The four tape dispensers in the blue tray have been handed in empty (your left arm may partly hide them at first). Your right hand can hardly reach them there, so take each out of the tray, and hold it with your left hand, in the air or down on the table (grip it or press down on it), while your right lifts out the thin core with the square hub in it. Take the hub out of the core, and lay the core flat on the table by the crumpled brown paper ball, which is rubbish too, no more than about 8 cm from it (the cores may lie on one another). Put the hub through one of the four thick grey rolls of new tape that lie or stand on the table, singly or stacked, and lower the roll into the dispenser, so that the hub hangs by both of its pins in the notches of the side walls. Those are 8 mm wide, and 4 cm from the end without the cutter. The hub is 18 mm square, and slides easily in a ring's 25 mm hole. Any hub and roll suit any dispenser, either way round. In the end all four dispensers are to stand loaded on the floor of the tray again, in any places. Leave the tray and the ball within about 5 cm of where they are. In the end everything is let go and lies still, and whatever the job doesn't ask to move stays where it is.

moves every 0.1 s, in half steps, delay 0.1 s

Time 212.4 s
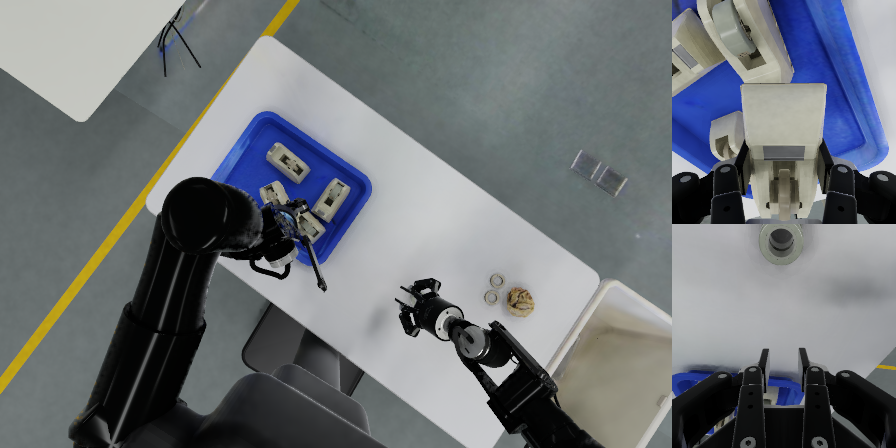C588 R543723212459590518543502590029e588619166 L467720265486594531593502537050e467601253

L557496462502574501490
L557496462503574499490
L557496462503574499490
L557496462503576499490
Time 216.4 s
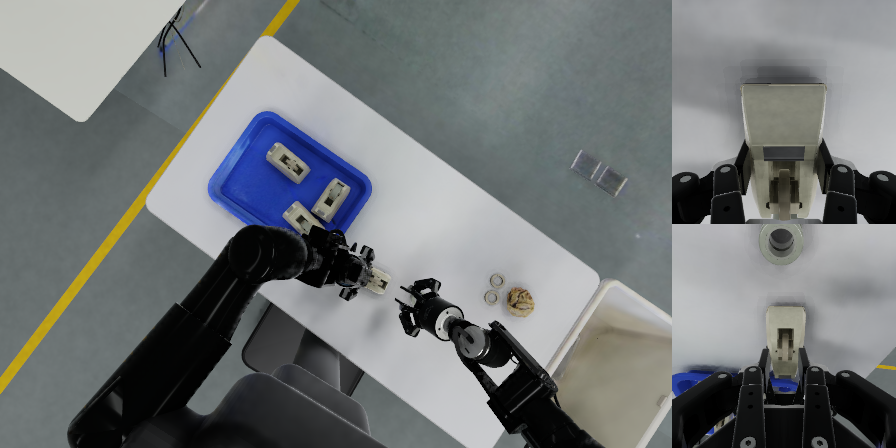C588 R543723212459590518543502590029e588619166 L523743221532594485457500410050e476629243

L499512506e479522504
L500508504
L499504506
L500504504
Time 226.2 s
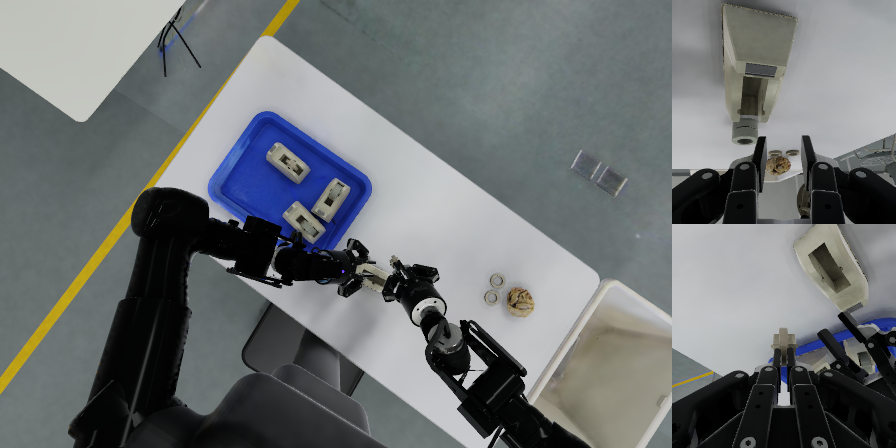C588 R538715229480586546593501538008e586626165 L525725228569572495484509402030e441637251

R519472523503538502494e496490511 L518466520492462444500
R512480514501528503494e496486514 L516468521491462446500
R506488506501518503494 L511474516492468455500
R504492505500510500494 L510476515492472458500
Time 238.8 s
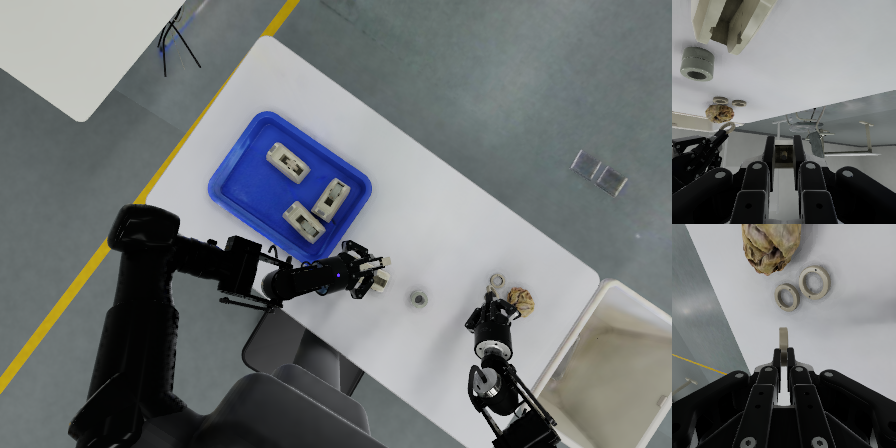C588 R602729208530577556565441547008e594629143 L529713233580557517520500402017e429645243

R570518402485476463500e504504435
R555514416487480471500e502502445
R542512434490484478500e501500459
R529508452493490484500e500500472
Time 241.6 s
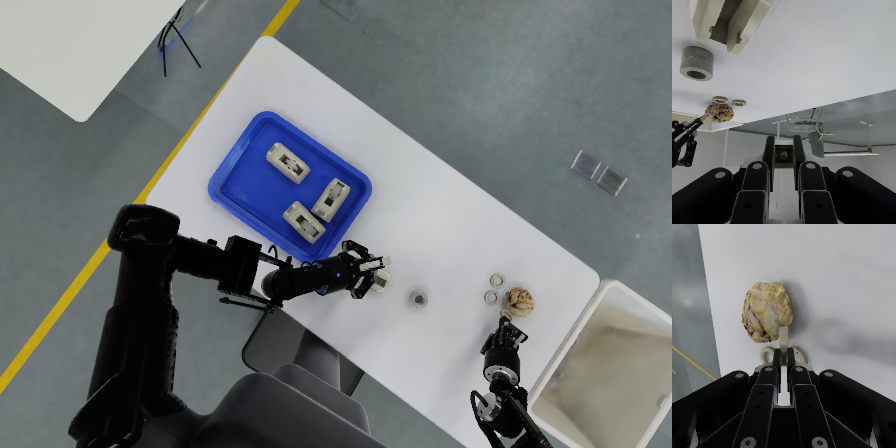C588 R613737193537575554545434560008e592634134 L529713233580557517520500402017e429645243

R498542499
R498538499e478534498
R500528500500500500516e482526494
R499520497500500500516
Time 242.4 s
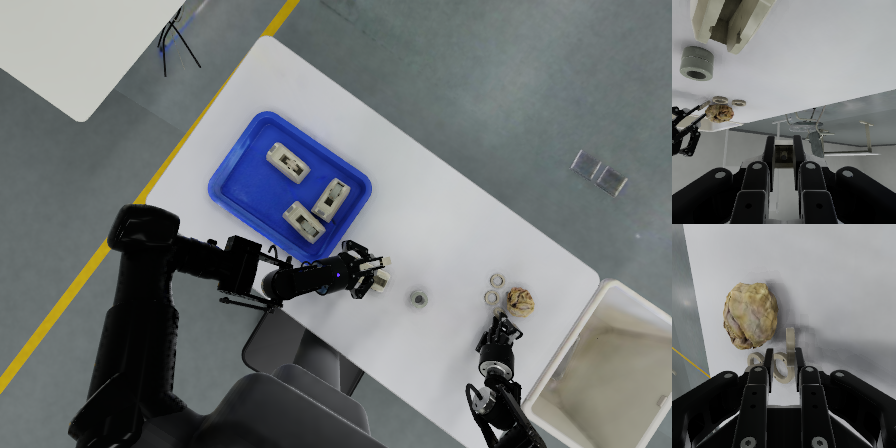C588 R613743194537575555546434559022e589640135 L529713233580557517520500402017e429645243

R498504496
hold
hold
R496490495
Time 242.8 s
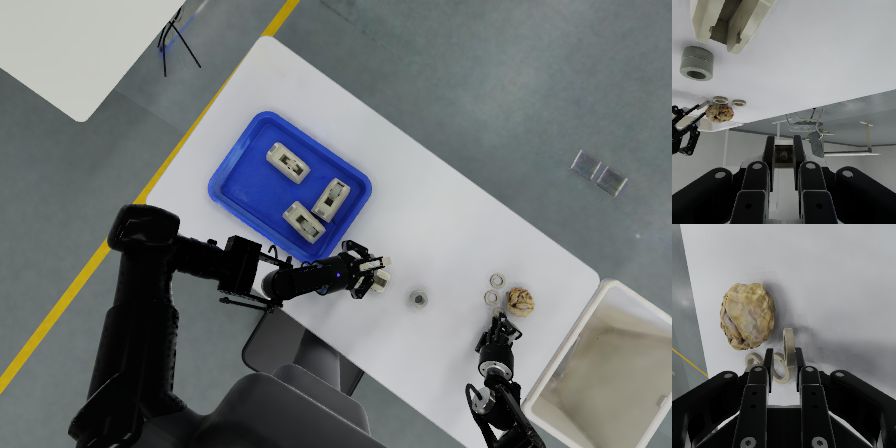C588 R613744193537575554546434560022e589640135 L529713233580557517520500402017e429645243

R493480491
R489470487
R493462484
R495456485501500498518
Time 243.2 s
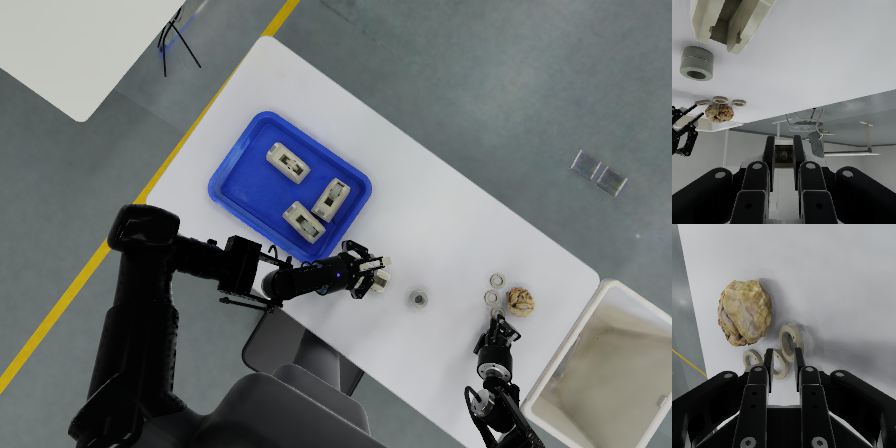C588 R611743192536576554546435560022e590639133 L529713233580557517520500402017e429645243

R497452489501500498518
R500450493502500497511
R500448496
R502446497
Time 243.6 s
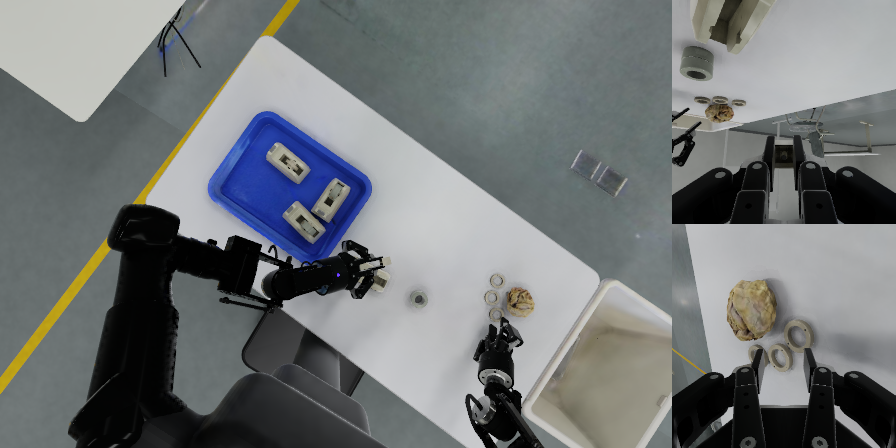C588 R610738190536576554546435560039e592636131 L529713233580557517520500402017e429645243

R503446499
R504444500
R504444500e515462474
R504456500e512470477
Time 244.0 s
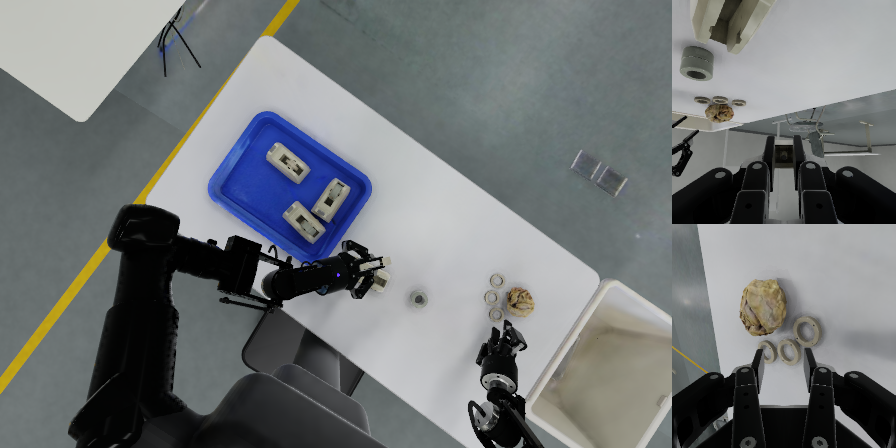C588 R610733190537575554546434560039e594632129 L529713233580557517520500402017e429645243

R504466500
R504478500
R504486498
R504490498
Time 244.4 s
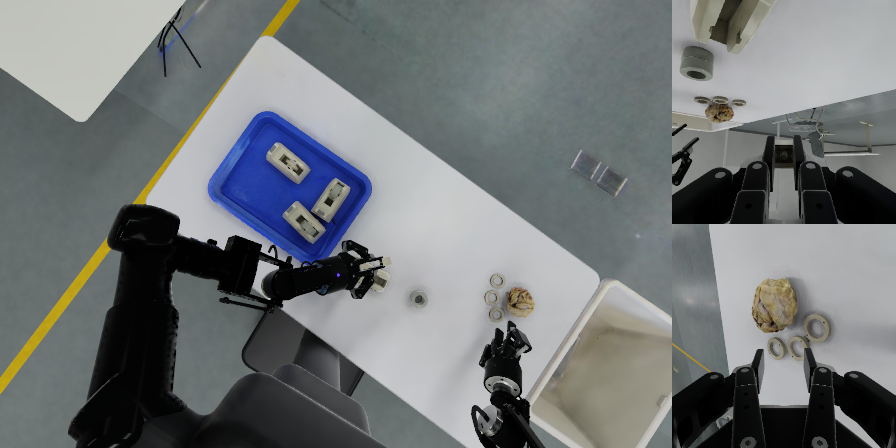C588 R610729191537575555546434559039e595629127 L529713233580557517520500402017e429645243

R504494498
R504496498
hold
hold
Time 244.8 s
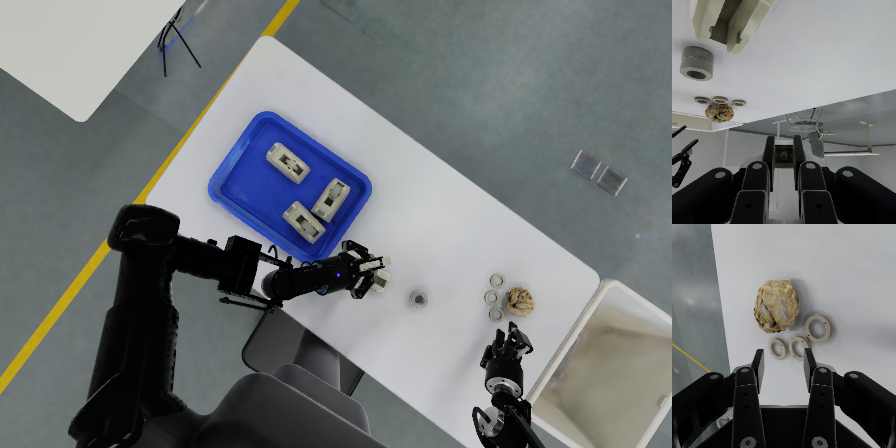C588 R611728190537575555546434559039e595629127 L529713233580557517520500402017e429645243

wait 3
R489506503501500505500e500502504
R462516510506504517500e496510507
R420530517511510537500e491520511
R375540530520518556500e486534515
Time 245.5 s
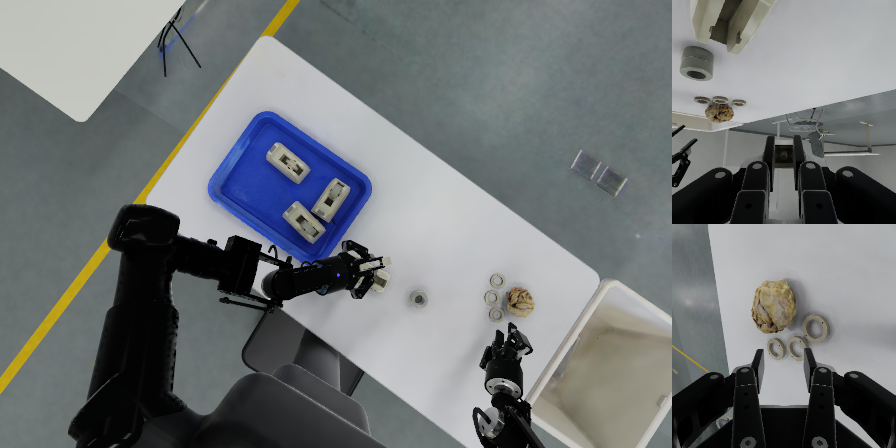C588 R610729190536576555548435559039e595629127 L529713233580557517520500402017e429645243

R333546538527528576500e478546517
R304546544534540592500e472558520
R291538550537552601500e465564523
R293526551540564605500e460570525
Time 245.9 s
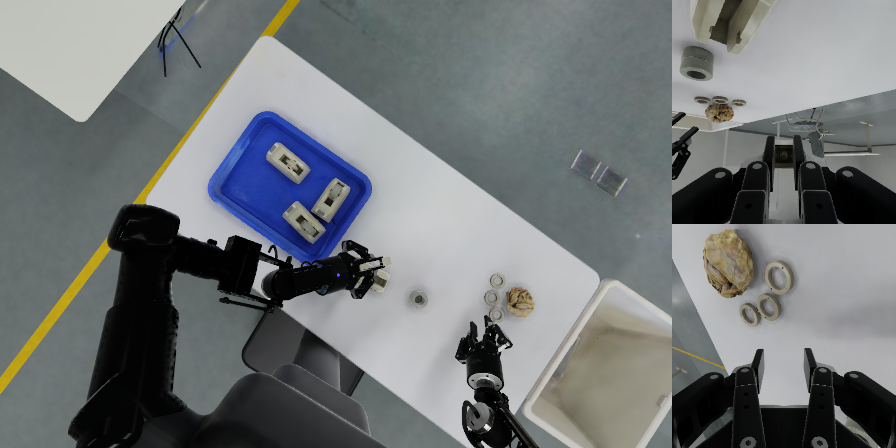C588 R593735194521578559569445548039e593633129 L529713233580557517520500402017e429645243

R310516550538572604500e455570525
R335508544535578598500e453568521
R363504535530578587500e454562519
R395502524523570574500e459552515
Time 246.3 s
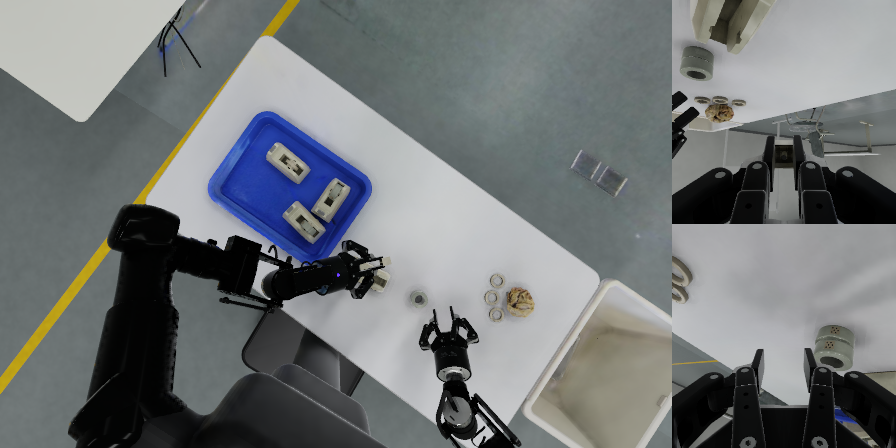C588 R569738199506574567594474520039e589640131 L529713233580557517520500402017e429645243

R426502514516558556500e468540511
R451502508510540538500e477528507
R470504503506528525500
R480502502502518515500
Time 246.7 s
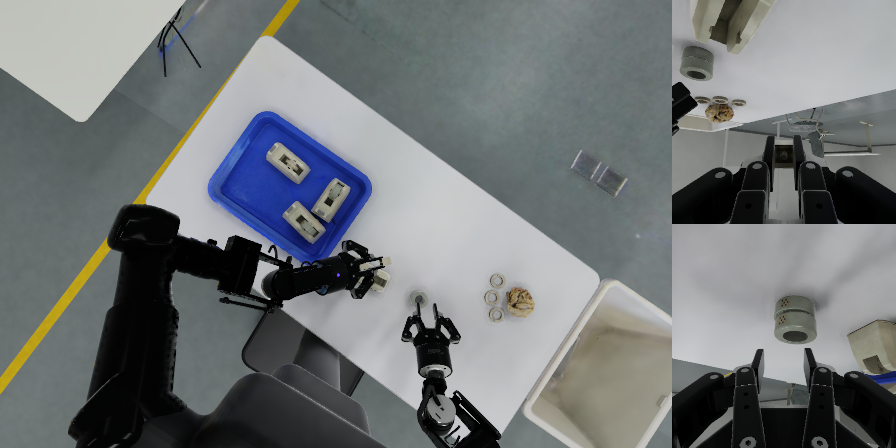C588 R559738202505570571600496497039e585645133 L529713233580557517520500402017e429645243

R487502499501510510500
R491502499501506505500
R493502500
R494502499
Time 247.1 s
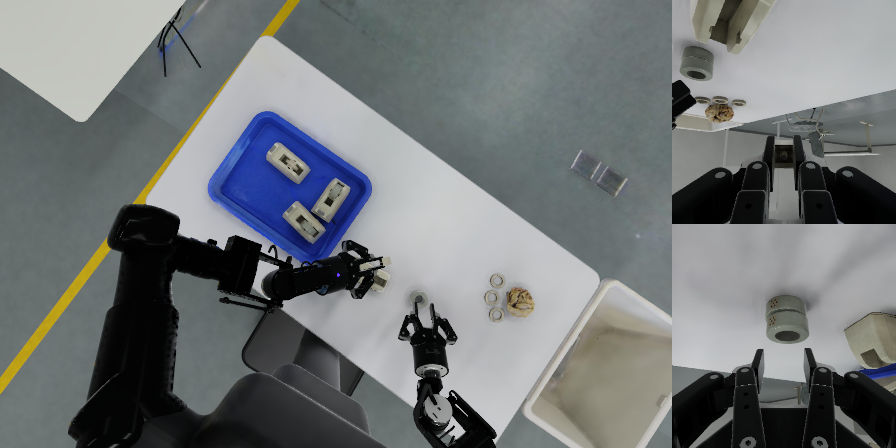C588 R557738202505569572600501492039e584646133 L529713233580557517520500402017e429645243

R498502499
hold
hold
hold
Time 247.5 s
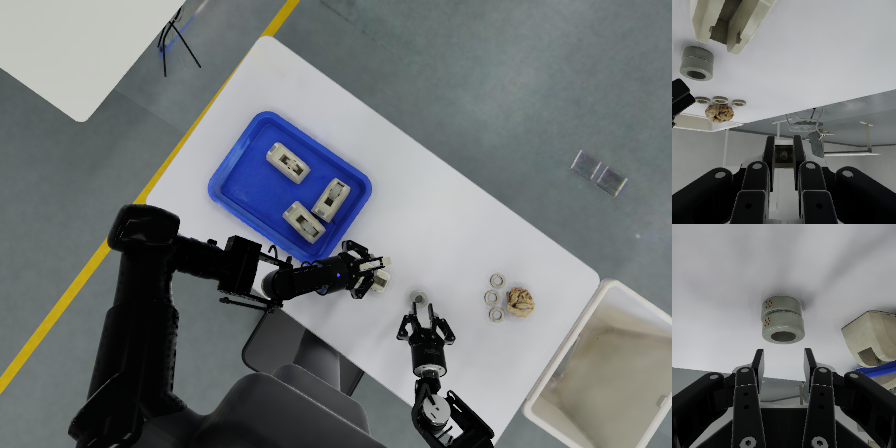C588 R556739202505569572600502491039e584647133 L529713233580557517520500402017e429645243

hold
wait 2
R500498500500500500523
R500500500500500500523
R500500500500500500514
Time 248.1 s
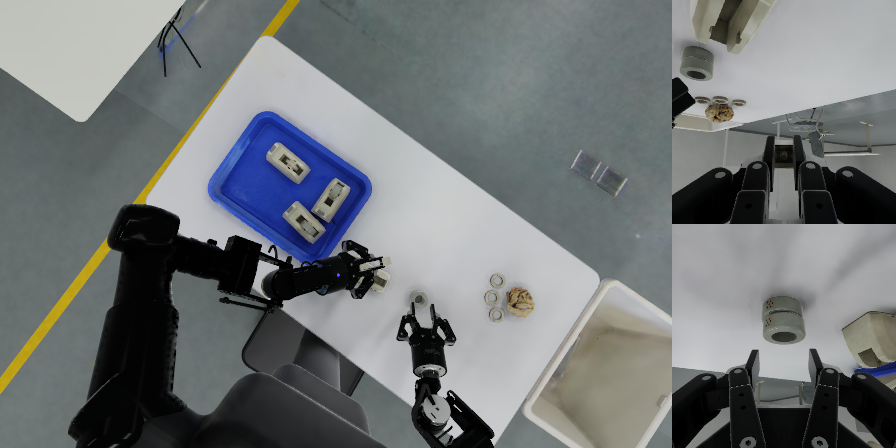C588 R557739202505569572600502491054e584647133 L529713233580557517520500402017e429645243

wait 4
R501502503
R500508504
R501516510
R502524513
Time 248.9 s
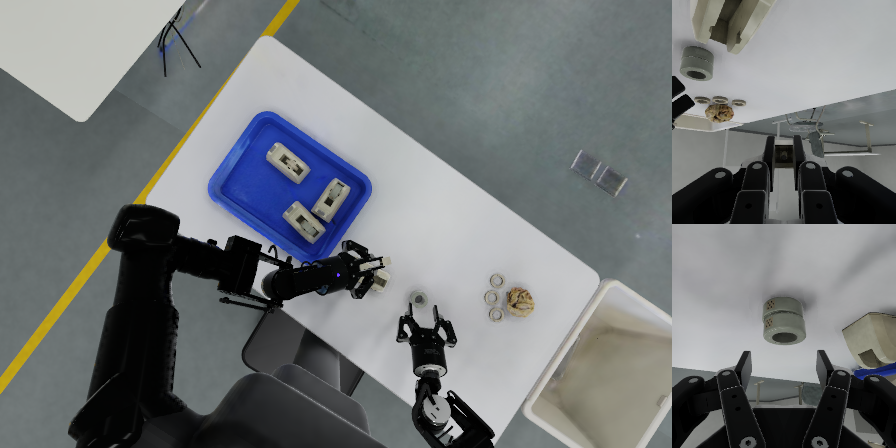C588 R557739202505569572600501491062e583647133 L529713233580557517520500402017e429645243

R500530516e477524500
R499534518e472528500
R498532515
R497530512
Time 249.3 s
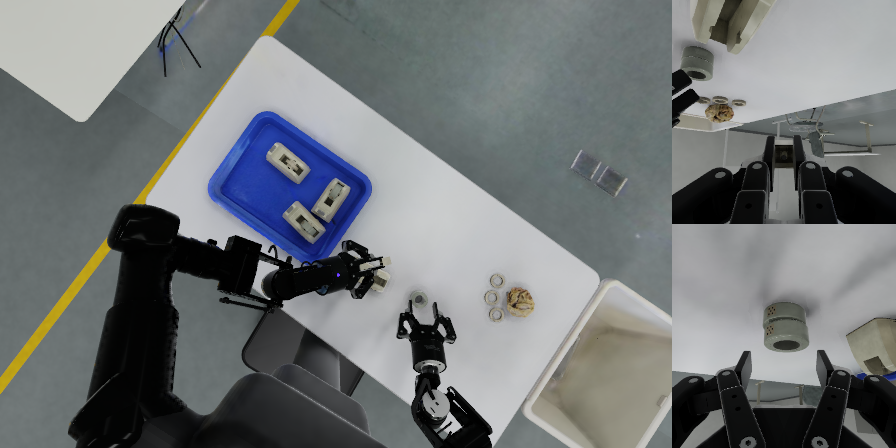C588 R557742204505569572600501491062e582649133 L529713233580557517520500402017e429645243

R498528511
R497524510
R498518508
R497512505
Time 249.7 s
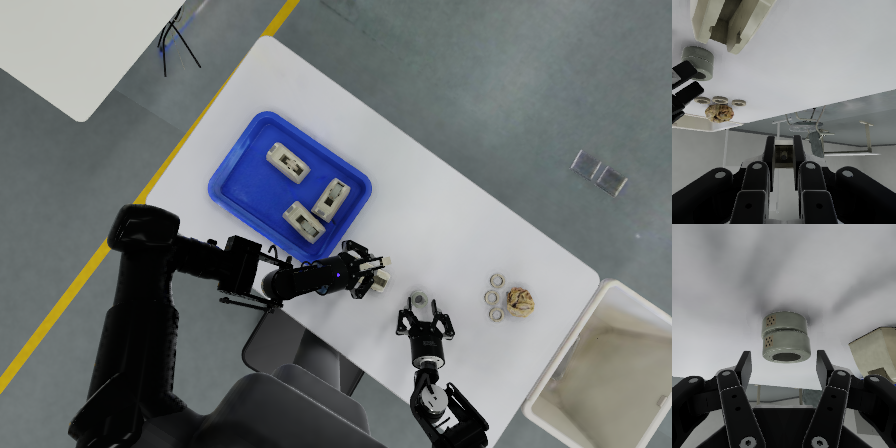C588 R557745205505569572600501491062e579651134 L529713233580557517520500402017e429645243

R497508505500500500460
R498504503500500500460
R498502503500500500460
R497502501500500500460
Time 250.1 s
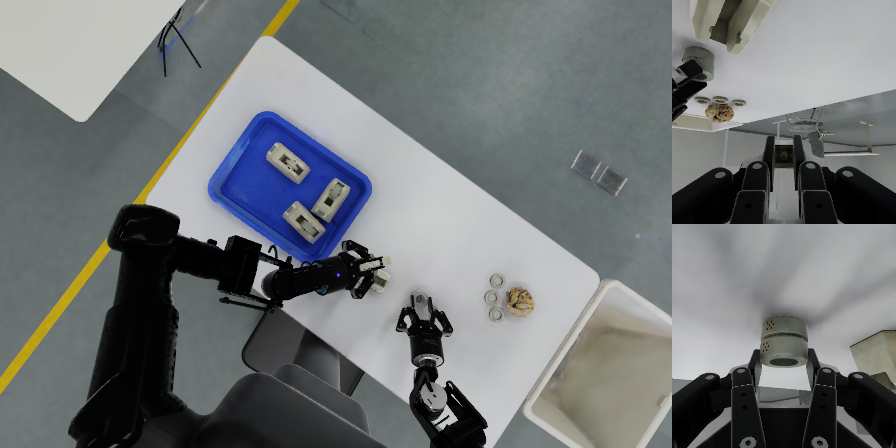C588 R557746205506569572600501491044e579652134 L529713233580557517520500402017e429645243

R497502501500500500460
R498502499500500500460
R500494496
R500486493
